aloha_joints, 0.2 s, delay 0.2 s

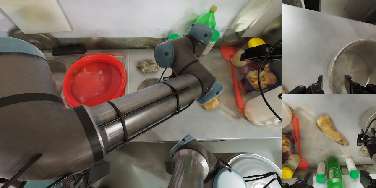R joints 44 -127 111 -94 -70 -41, 371 -367 593, 47 0 -88, 2 100 1, 88. L joints 30 -62 83 -100 -97 -70, 397 -177 308, -19 10 -98, -17 98 13, 46. Camera 108 -2 938, 39 -3 -92, -2 -100 2
[0.528, -1.085, 1.443, -1.749, -1.689, -1.213, 0.52, 0.767, -2.217, 1.942, -1.647, -1.224, -0.714, 1.00]

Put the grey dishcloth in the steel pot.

[0.621, -1.200, 1.467, -1.649, -1.671, -1.121, 0.52, 1.097, -2.086, 1.964, -1.829, -1.429, -0.195, 1.00]
